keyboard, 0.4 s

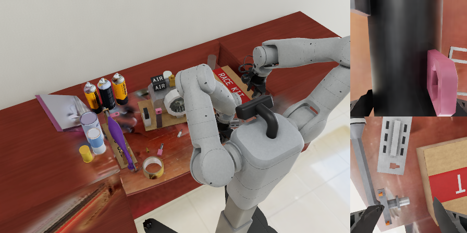R 357 969 970, -4 99 14, -25 -14 96, 50. L 216 1154 838, -2 100 0, -41 0 91, 62. Camera 1178, 0 76 65, 100 0 0

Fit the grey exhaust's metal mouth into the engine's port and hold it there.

L> f3 x42
